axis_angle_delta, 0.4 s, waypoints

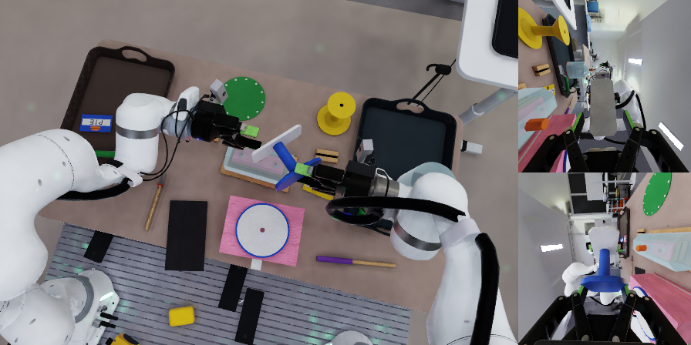R 429 -119 237, 8 99 -10, -5 -10 -99, 71. L 491 -11 225, -8 -99 10, 5 10 99, 82. Camera 232 -73 1048, 21 5 -98, 22 -98 0

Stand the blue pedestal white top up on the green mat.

right position: 0.0 0.0 0.0; gripper: 3.1
left position: -0.4 -4.5 0.2; rotation: -0.22 0.80 -0.56 1.0; gripper: 8.1
